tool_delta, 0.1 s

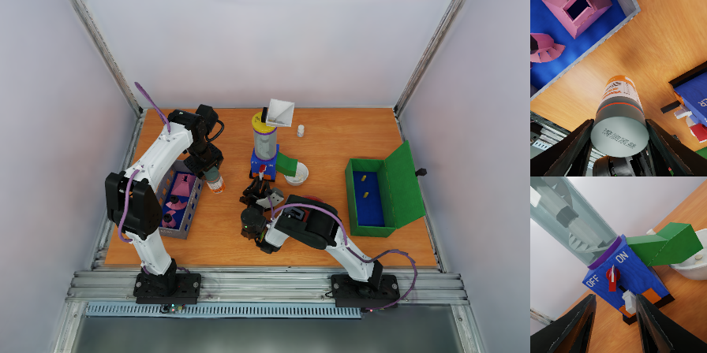R -24 859 482, 19 0 98, 72 68 -14, 37. L -191 794 486, 7 100 1, 70 -6 71, 49. Camera 966, -1 86 51, 100 1 0

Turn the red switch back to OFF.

R499492500500500504499 L520506541504505476494
